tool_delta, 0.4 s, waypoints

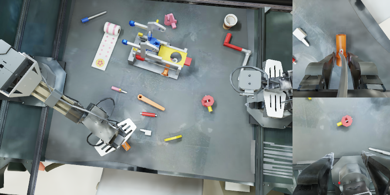R 314 672 133, -25 97 2, 10 1 100, 49. L -90 877 0, 1 100 -4, -77 -2 -64, 22. Camera 919, 1 98 19, 100 -1 0

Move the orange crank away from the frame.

R502502506498497500501 L494499510500499500478
